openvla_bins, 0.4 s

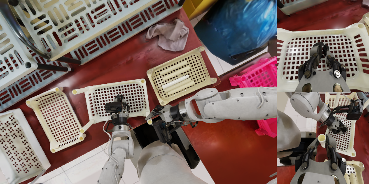R 44 119 594, -81 32 50, -41 -91 -9, 20. L -90 25 702, -8 -89 45, 100 -9 0, 0. Camera 733, 0 10 -100

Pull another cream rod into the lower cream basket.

128 129 117 128 128 128 0 128 128 128 128 128 128 0
